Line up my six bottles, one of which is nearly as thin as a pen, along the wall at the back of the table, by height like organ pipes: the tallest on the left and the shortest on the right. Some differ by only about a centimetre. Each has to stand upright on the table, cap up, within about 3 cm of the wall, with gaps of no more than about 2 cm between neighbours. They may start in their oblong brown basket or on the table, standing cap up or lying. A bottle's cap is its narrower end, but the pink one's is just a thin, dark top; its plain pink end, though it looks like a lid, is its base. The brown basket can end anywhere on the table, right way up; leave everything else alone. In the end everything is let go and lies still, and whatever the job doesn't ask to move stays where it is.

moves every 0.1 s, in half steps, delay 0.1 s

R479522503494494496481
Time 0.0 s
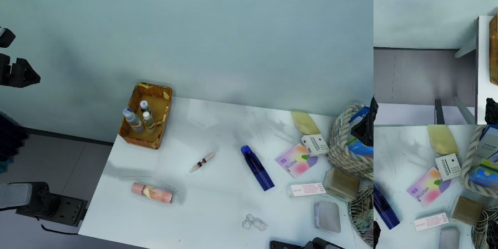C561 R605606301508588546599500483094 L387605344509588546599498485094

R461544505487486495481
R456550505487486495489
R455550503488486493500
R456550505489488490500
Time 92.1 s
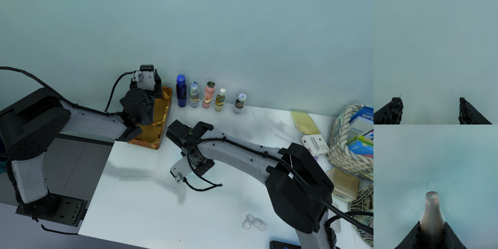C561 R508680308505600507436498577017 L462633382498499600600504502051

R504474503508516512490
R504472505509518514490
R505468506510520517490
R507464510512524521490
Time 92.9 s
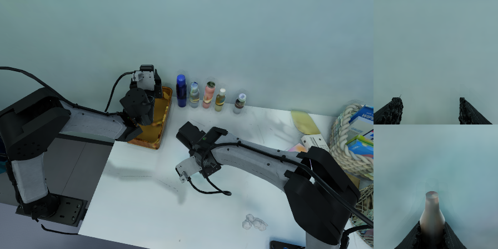C561 R513680308498599514449487585017 L462633382498499600600504502051

R496426544532540545490
R487430542529532537490
R478436537523520529490
R472448529517512523490
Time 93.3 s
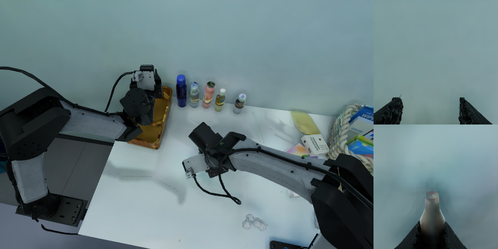C561 R517677310490597523464474590017 L462633382498499600600504502051

R476454520512508516490
R481456516511506515490
R483458515510506513490
R484460512510504513490
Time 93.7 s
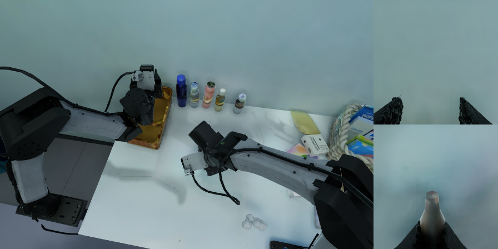C561 R515675311487596526467471590017 L462633382498499600600504502051

R487468510507502510490
R492482506504500505490
R495496503
hold
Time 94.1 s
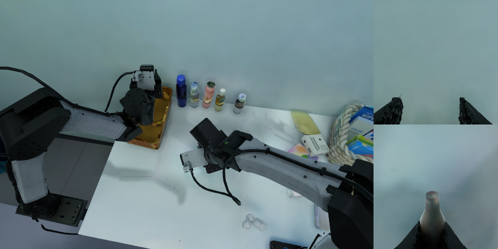C561 R514671313483594530470466589017 L462633382498499600600504502051

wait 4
R503488512504508509490
R508476521510516517490
R514468529516526525490
R523464534520532533490
R523468535522536536490
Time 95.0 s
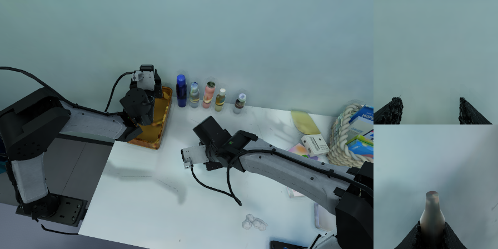C561 R514668316479591536479460589017 L462633382498499600600504502051

R521472539522538538490
R518474542525538539490
R517472545526538541490
R519468549527540543490
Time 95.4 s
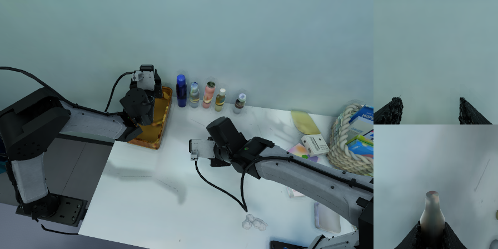C561 R518665320472583549502450587017 L462633382498499600600504502051

R520464552529540544490
R522462556529542544490
R525462557529542544490
R526460561532542545490
